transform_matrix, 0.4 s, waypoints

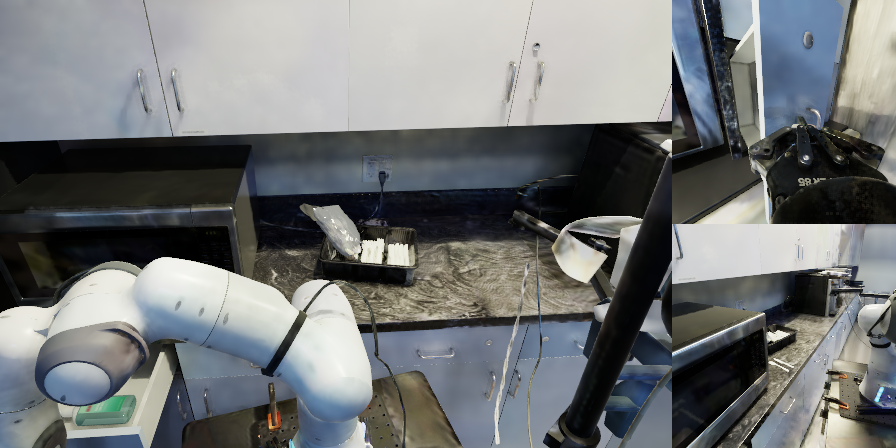R 203 577 -99, 80 -17 -58, -57 9 -82, 0. Camera -465 112 818, 83 -23 -50, -26 -96 0
matrix: -0.194 -0.572 0.797 0.203 -0.981 0.092 -0.172 0.577 0.025 -0.815 -0.579 -0.099; gripper: 0.000

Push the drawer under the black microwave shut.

matrix: -0.190 -0.564 0.803 0.214 -0.982 0.102 -0.160 0.585 0.008 -0.819 -0.574 -0.100
